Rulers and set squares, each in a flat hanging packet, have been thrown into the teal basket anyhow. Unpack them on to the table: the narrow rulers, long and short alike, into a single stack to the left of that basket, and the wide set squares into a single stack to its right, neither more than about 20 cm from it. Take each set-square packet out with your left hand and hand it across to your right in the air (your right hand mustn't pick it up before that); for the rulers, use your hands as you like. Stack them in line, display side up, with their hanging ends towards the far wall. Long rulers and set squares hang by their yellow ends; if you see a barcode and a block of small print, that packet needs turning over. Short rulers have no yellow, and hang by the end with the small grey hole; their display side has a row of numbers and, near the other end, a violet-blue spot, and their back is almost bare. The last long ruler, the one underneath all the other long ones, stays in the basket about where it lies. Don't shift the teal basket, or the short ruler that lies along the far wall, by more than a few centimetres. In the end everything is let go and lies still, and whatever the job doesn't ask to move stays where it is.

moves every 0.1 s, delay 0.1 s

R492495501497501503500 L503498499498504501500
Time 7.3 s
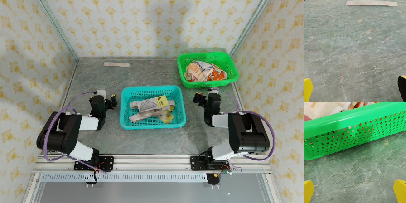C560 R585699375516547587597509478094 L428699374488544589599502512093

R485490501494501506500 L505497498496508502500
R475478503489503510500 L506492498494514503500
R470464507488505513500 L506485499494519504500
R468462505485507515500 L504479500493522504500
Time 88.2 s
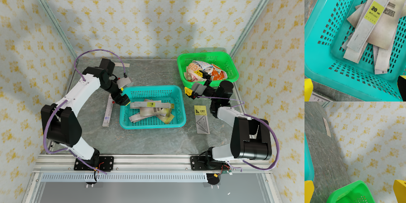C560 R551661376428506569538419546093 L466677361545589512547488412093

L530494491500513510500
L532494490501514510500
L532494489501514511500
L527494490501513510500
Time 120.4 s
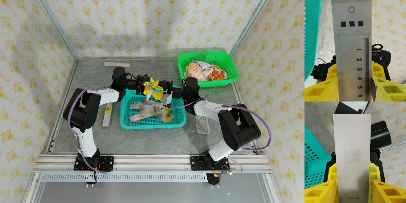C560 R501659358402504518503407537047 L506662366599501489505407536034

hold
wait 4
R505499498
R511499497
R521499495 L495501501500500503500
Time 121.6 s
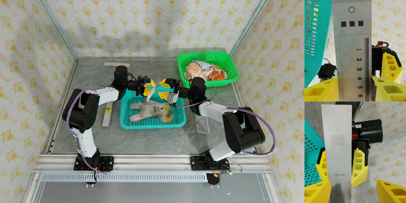C560 R510659360403503523507408539053 L505665367599509489512408536034

R513497489478501514540 L468504496513499525500
R512493492477502516522 L464514490510497528500
R512492496476503516500 L462517486510496529500
R512494500475503516500 L461513485511496528500
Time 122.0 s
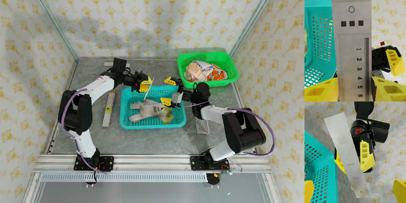C560 R514659358404496526518419556093 L499665369595530495531408524034

R512498503473504516500 L463508487512497527500
R512501505472504517500 L464505491513497526500
R512502505472505517500 L464503493513498526500
R513501505472505517500 L464502494513499526500
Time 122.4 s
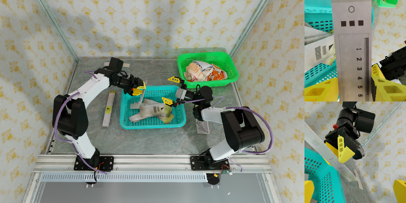C560 R517657359406489531531438572093 L489670366583556502554418517034

R514500506473505517500 L464502495512500526500
R515500507473505518500 L465501496512501526500
R515502508472504518500 L465501496511501526500
R515503507472504518500 L466500495511502526500
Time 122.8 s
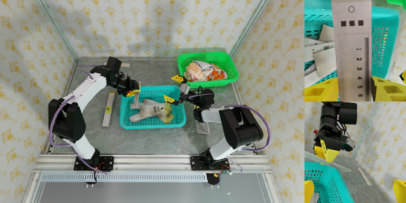C560 R521656361409484539542462583093 L480673365566575509574433510034

R515503507473504518500 L466499495511502526500
R516504506473504518500 L467499495511502527500
R517505507473504518500 L469498495511502527500
R518505506473504519500 L470498495512501527500
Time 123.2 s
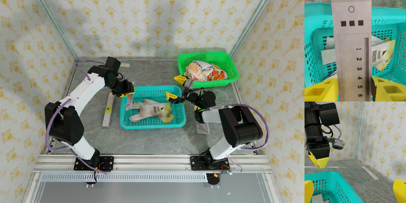C560 R525656364414481547549491587093 L471676364545588516589454504034

R518505506473504519500 L469499496512501527500
R518505505474503519500 L467501495511501527500
R519505505474503519500 L465506493508501528500
R520504504475503520500 L467507493505502526500
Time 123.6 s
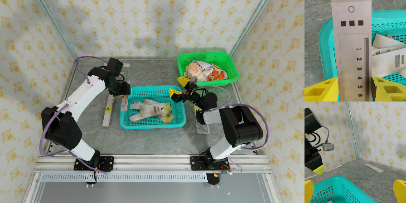C560 R529656367419480555551521583093 L464676364523594527597477498034

R520504503475503520500 L470506494503503523500
R521503502476503521500 L478503494502502516500
R522502501477502521500 L484502493501502510500
R522500500479502520500 L490501493500501506500
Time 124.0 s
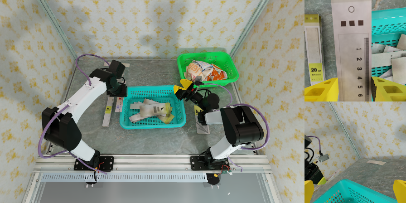C560 R535659369425481563548550572093 L457677364505595531600496496034

R520498499482502518500 L493499493499501504500
R516497497486501516500 L495498494499501503500
R513497496488501514500 L496498493
R512498496490501512500 L497498494
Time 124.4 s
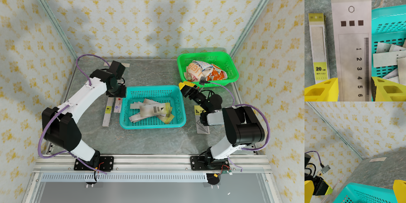C560 R541660371429482568540570560093 L456678363502595531600499496034

R511497496491501510500 L498498496
R511496496492501509500 L498500497
R511497495492501509500 L499502499
R508499495493501507500 L500502499
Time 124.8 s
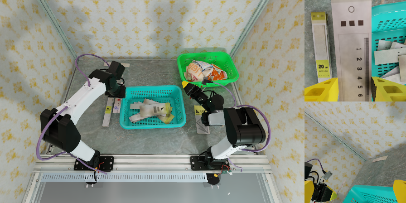C560 R544659371432481571534578553093 L455677362501595531600500495034

R505502495495500504500
R502501495497500502500
R502501495
R501500494
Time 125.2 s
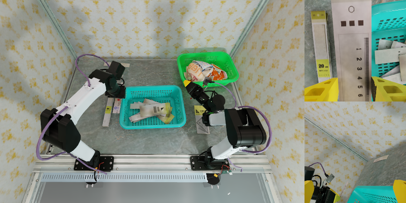C560 R545659372433482572531581549093 L455677362501595530600500495034

R501500494
R501500495
R501500498
hold
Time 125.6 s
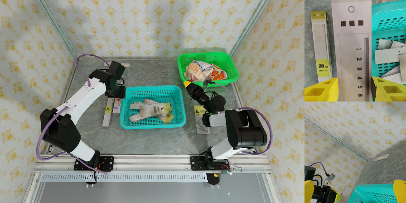C560 R545659370433482572530582549093 L455677362501595530600500495034

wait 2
L485503502
L471506503
L471505504
L470509508503500498500
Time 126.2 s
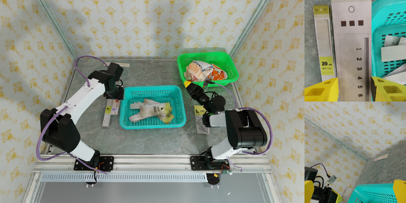C560 R545659370433482572530582548093 L450680361499596527600503496034

L475514510504502497500
L476521510504503496500
L478526513505502496500
L483528515507503495500
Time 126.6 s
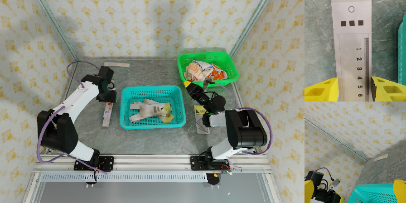C560 R545659370433482572530582548093 L440687359496597524600505497034

L488524516508503495500
L492521518509503495500
L495516519509502495500
L498515518508502495500
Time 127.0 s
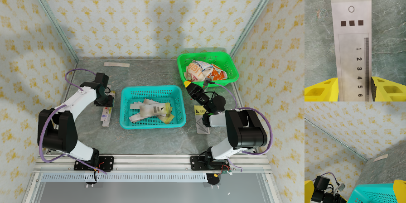C560 R545659370433482572530582548093 L434697359497597524600504496034

L499513517507502495500
L500513516506501496500
L501513514505501496500
L501511513504501496500
